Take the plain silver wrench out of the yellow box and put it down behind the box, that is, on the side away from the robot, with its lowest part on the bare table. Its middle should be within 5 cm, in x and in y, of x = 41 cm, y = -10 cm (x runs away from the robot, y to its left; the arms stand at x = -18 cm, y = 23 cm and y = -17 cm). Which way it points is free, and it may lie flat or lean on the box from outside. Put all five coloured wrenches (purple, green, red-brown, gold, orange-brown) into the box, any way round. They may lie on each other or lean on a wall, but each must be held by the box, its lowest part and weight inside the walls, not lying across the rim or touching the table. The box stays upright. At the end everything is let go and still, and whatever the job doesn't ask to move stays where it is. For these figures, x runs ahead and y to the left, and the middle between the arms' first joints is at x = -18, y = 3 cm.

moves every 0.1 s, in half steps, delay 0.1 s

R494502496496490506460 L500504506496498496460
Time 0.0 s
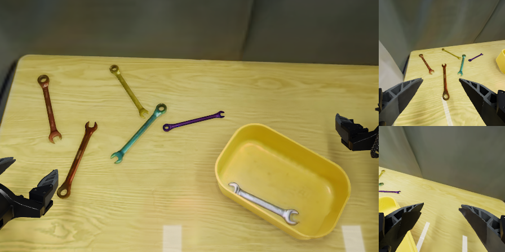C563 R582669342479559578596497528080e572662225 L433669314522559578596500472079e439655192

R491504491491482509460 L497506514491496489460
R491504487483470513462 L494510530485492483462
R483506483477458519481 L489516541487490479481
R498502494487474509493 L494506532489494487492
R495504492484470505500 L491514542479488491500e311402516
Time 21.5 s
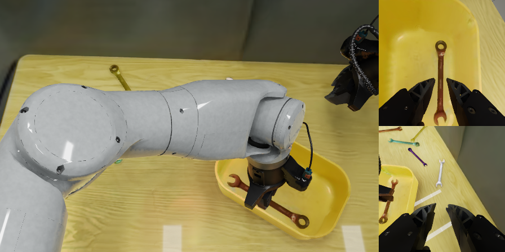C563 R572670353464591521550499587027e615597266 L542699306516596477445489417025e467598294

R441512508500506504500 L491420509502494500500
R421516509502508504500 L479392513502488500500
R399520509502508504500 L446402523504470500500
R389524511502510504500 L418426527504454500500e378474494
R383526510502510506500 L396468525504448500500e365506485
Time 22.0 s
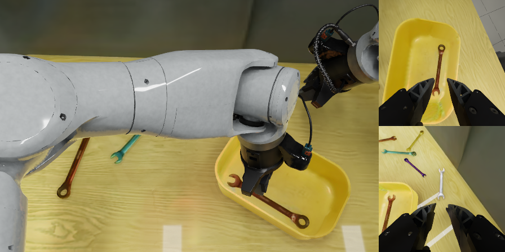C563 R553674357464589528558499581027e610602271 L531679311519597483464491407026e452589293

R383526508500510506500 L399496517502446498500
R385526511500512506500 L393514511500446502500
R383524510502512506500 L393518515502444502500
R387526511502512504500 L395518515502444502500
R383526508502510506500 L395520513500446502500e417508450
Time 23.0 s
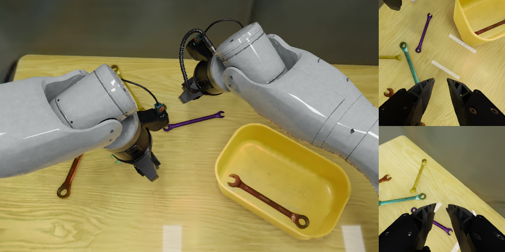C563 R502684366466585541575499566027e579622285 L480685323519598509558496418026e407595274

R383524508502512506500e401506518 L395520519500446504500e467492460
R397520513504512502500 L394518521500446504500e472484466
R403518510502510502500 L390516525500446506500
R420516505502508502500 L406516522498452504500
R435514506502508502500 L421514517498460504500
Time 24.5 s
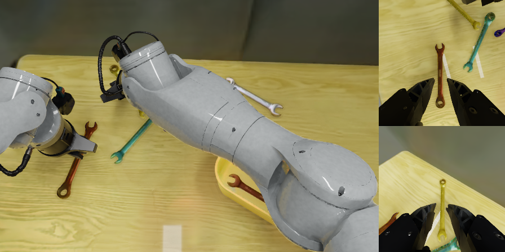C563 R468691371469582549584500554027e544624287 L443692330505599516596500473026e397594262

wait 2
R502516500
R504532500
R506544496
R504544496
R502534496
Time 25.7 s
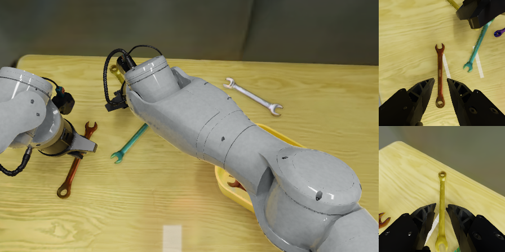C563 R468701371469582549584500554027e540625285 L443692330505599516596500473026e397594262

R500504498
hold
hold
R500504498500498500473
R500506498500498500473
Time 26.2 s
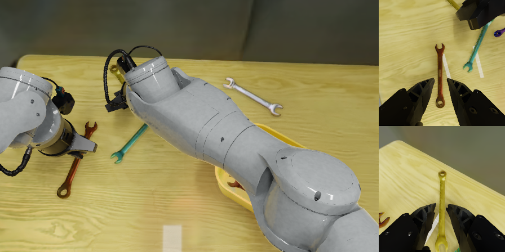C563 R468701371469582549584500554021e540625285 L443692330505599516596500473026e397594262

R502506500500500500486
R504504500500500500491
R504484498498500500491
R504466498498500500491
R525430488502496500490
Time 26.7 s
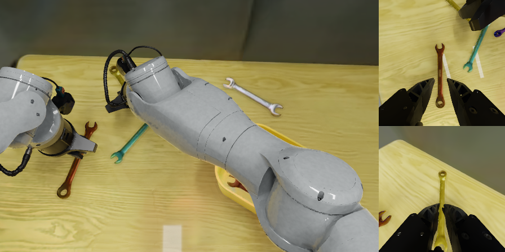C563 R469700370469582548584500554011e543625285 L443692330505599516596500473026e397594262

R546408475504492498490
R579422455504488498490
R598444438504486498490
R617468429504484496490
R617478427504484496490e649480464
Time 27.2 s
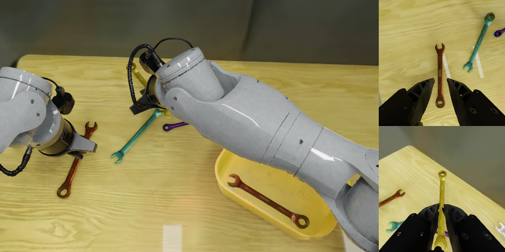C563 R486684360467582547579496561011e571627284 L443692330505599516596500473026e397594262

R617484425502484496490e643464457
R621480428504484494490
R621478430506484494490
R619480428506484496490
R619484426504486496490
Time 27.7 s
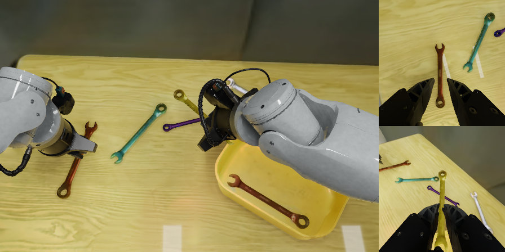C563 R515679341463581545568492572011e604619270 L443692330505599516596500473026e397594262

R621484428504486494490
R619484430504486494490
R617486431506488494490
R600494442504490496490
R583502453502492496490
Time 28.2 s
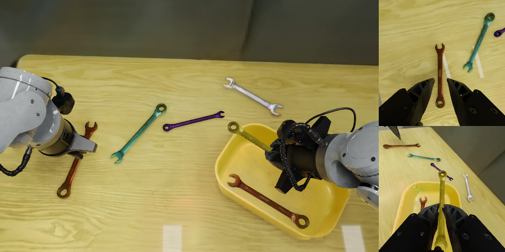C563 R543676323459580543558486581011e625604246 L443692330505599516596500473026e397594262

R552512473
R527522484
R509516493
R506508496
hold
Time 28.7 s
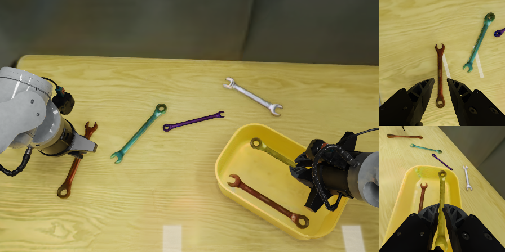C563 R552678318459581543555484582011e628599236 L443692330505599516596500473026e397594262

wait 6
R504518502500498500490 L500512502
R508536503 L498524502
R506566502 L498534500
R504584504 L498538500
R502576500 L498532498
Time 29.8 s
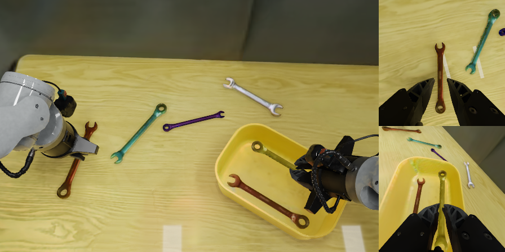C563 R554687319459580543555484582011e627601238 L443696331505598517596499473026e398595263

R502558498 L498526498
R500536500 L500518498e507496511
R500526500 L500516498e507492511
R498516502 L496510502
R498512502 L496506502
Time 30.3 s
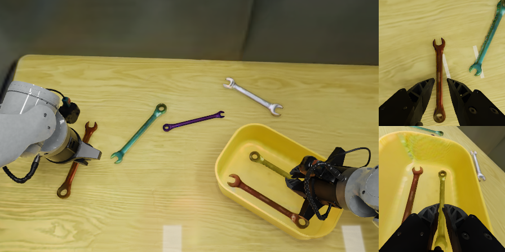C563 R554698319459581543555484582011e626605241 L443701331505599516596499473026e399596265

R498506502 L498504502
hold
hold
hold
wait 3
R500500500500498500517 L500502500500498500473
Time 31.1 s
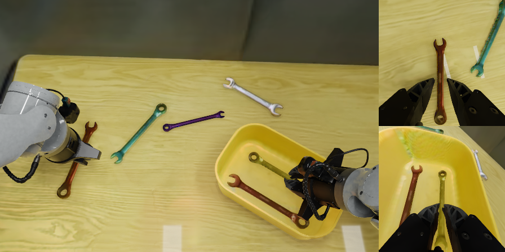C563 R554699319459581543555484582011e626606242 L443702331505599516596500473026e400596266

R500500500500498500517 L500502498500498500473
R500486498500500500513 L502502496500500500486
R498474498 L502502496500500500487
R500448500 L504484496500502500487
R500428502500498500500 L506464496
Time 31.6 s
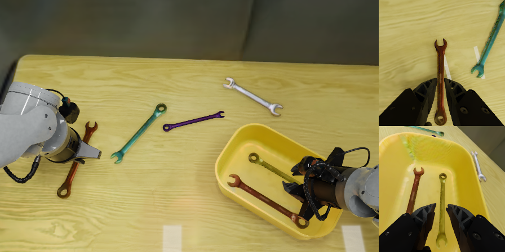C563 R554696318459581542554485583027e626604241 L443702331505598517596500473014e400596266

R509410515498488498500 L538442498500518500490
R516402525496478496500 L570432497502536500490
R529414544494470494500 L601442493502548498490
R537432555493464491500 L609454491502552498490e533466540
R540452563493460489500 L613464489502554498490e545464549
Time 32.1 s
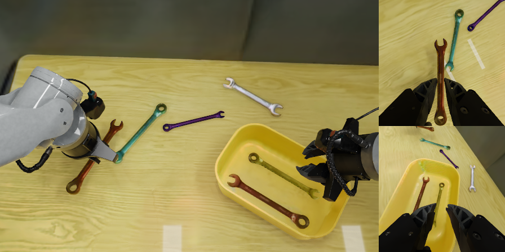C563 R557678321455585527536490593027e626600241 L458690328509599514586499449014e402591269

R538464563493458489500 L607468487502556502490
R538476561493460488500 L609470485502556502490
R536482560493460488500 L613470487502556500490
R533488554495462488500e457510573 L611470489500554498490
R531490550497466488500e456506567 L611468489500552500490e585454546
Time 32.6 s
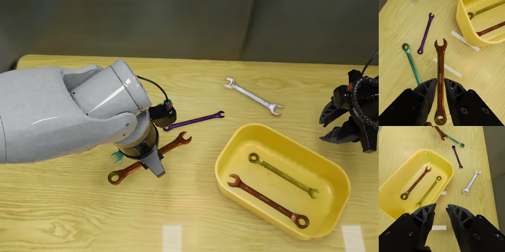C563 R567672334458591502497496600027e619601259 L487683324515599508549499413014e416585281

R522490537497474492500 L609468491502552500490e595446542
R520492531497478492500 L607468495504556500490
R517494523499484492500 L605472495504554500490
R511496519500488494500 L609470493504552500490
R507496509500494498500 L609470491502552500490
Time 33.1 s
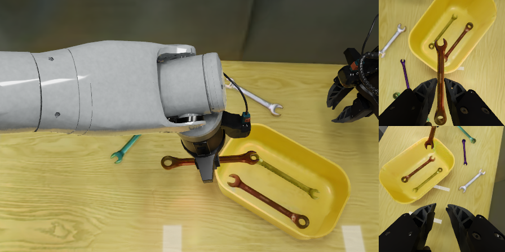C563 R572671342466594492475499597027e611601271 L515677319518598499501499400014e440576290

R504498502e497478508 L609470493502554500490
Re500474504 L606478497504552500490
R510496501 L606484497504550500490
R506496502 L586504498502540500490
R504498500 L568524498502530498490e564542498
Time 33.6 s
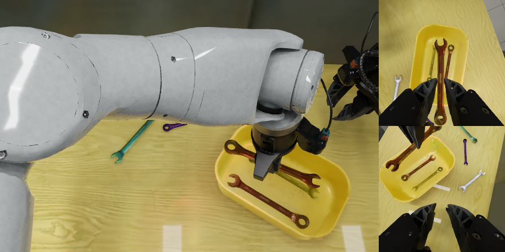C563 R572670343466594491474499596027e610598273 L544673315515599491452499412014e468574291

L534534500502514500490e528544504
Re498480504 L516530497
Re498480504 L504516500
R506496502 L502504502
L504498502
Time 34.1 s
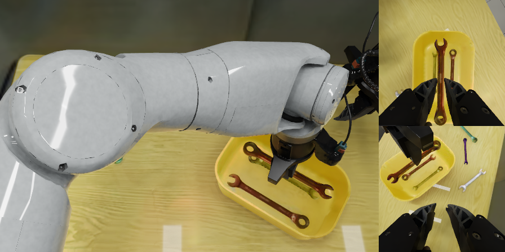C563 R573670343467594491474500596027e610596273 L548679315514599491446499416014e474580291

L504498502
hold
hold
hold
hold
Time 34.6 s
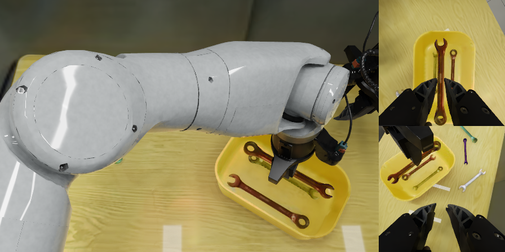C563 R573670343467594491474500596027e610596273 L549679315514599491446500416014e474580291

hold
hold
L496518500500502498490
L492538499500504498490
L488568497
L492586497
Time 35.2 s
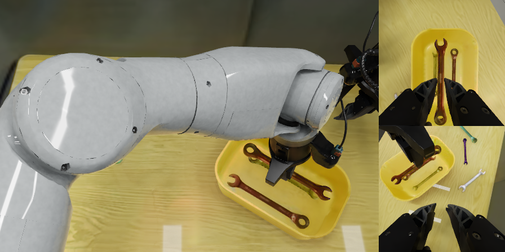C563 R573670343466594491474500596027e610596273 L548683316515598491445501417014e474583292

L494578496e504566504
L496560494e500558502
L500538494
L498528498
L498518500
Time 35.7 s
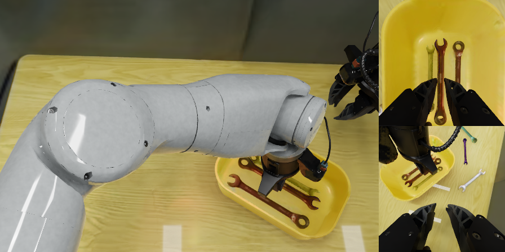C563 R573670343466594491474500596027e610596273 L548698315515598491445501417014e475594292

L498514498
L500508498
L498506498
hold
hold
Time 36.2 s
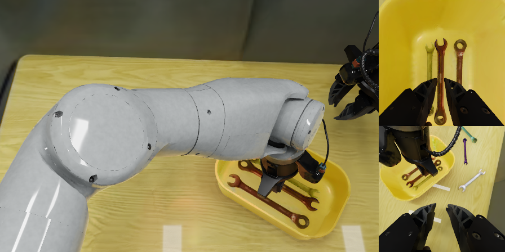C563 R573670343466594491474500596027e610596273 L548700315515598491445501417014e476596292

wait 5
L500500500498500500514
L500498500498500500514
L500480502500500500511
L500460500
Re498484504 L477430511500488500500
Re498482504 L455412519498474498500
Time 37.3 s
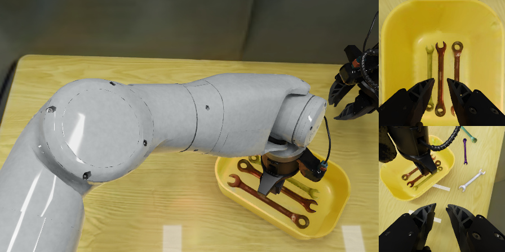C563 R572670343466594491474500596027e609596273 L547695315515598490446500416026e472593292

R486502503 L426422531498460494500e387470513
R464506506 L410442532498452494500e369492505
R429516505502498498500 L404462528497448492500
R407522508 L404474526497448492500
R385526507502498496500 L400480528499446492500
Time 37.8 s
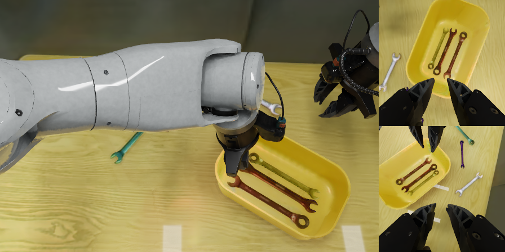C563 R560672345468594493474498597027e605595277 L523680324522597498489500401026e443588292

R379528510504500496500 L400482528499446492500
R373528508 L400482528499446492500
R377530508502498496500 L400482530501446492500
R377530512504498496500 L402480530501446492500e417512448
R379530512504498496500 L402480530501446492500e429498449
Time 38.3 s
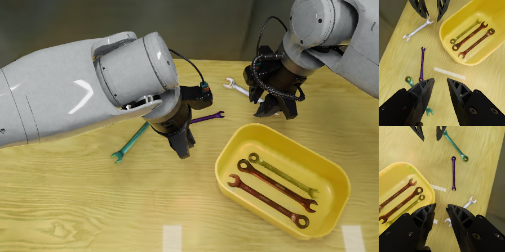C563 R532678349470595497474495597027e592598286 L499676332526596510534500406026e419593283

R387534511 L400480534502448494500
R395536511502498496500e412534526 L400482532504448494500
R421542509e425536515 L418484527504456494500
R436546502500500498500 L430488522502464496500e470486468
R472542504 L455490517502474496500e483476481
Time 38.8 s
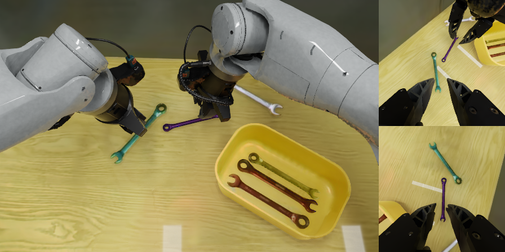C563 R507686352472596499473493596027e572604293 L475672340523594523572500430026e404594271

R492534501 L463492514502482500500
R506520502 L484496505500492500500
R504508500 L496496504
R504502502
R504502502
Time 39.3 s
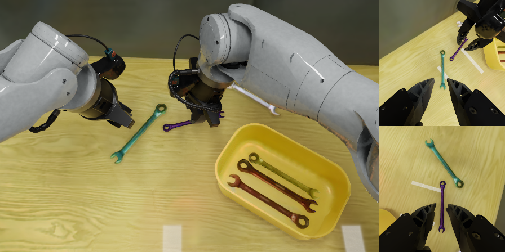C563 R504691352472596499474493596027e567607293 L469671341521594527579500438026e402591269

R504502500
R502500502
hold
hold
hold
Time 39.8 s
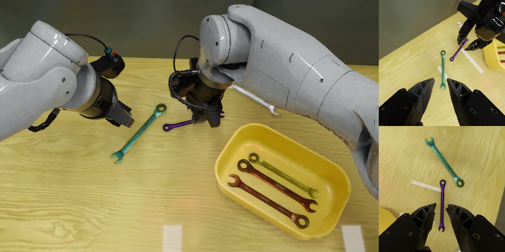C563 R504691352473596499473493596027e567607293 L469670342521594527579500438026e402591269

hold
R504516502
R506532506
R508542503
R504542500
R502534498
